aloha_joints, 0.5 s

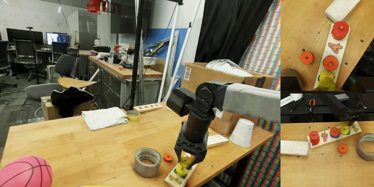R joints 12 108 104 -73 20 66, 381 61 67, 27 -30 -91, -82 -57 -6, 30. Camera 139 409 409, 80 -51 -32, -51 -85 10
[0.215, 1.882, 1.807, -1.279, 0.356, 1.145, 0.41]

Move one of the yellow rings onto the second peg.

[0.204, 1.936, 1.837, -1.290, 0.333, 1.120, 0.27]
